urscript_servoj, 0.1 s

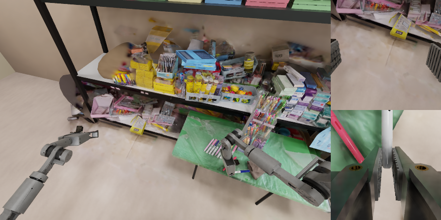R joints -71 92 73 -66 4 82 114, 450 -354 65, 3 -31 -95, -99 -10 0, 10. L joints 74 103 -95 -80 8 43 -19, 613 444 230, 75 0 -66, 1 -100 2, 81. Torso joints 103. Base. Camera 60 0 957, 71 1 -71, 0 -100 -1
servoj([-1.2439, 1.5997, 1.2731, -1.1454, 0.0674, 1.4316, 1.9932]) # right
rq_move(222) # right
servoj([1.2938, 1.8008, -1.6593, -1.3886, 0.1475, 0.7522, -0.3269]) # left
rq_move(0) # left
set_torso([0.103])
set_base([0.000, 0.000, 0.0000])

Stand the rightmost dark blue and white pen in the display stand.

servoj([-1.2954, 1.5880, 1.3815, -1.2025, 0.1624, 1.4482, 2.0526]) # right
rq_move(255) # right
set_base([0.000, 0.000, -0.0004])
